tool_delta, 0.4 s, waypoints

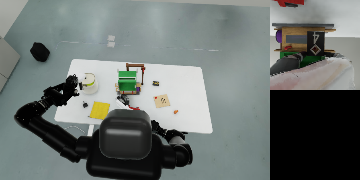R -97 1056 512, 3 34 94, -100 2 3, 36, tips -25 131 203, -32 183 214, -39 127 163, -60 130 156, -82 134 150. L -366 952 551, 12 99 -4, 4 3 100, 77, tips 27 98 188, 26 206 194, 37 127 148, 58 132 141, 79 136 135. Camera 1099, -1 88 47, 100 1 0

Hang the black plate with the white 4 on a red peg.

R497499509500500500484i500500500r500500500 L500500500500500500503t500501500i500499500
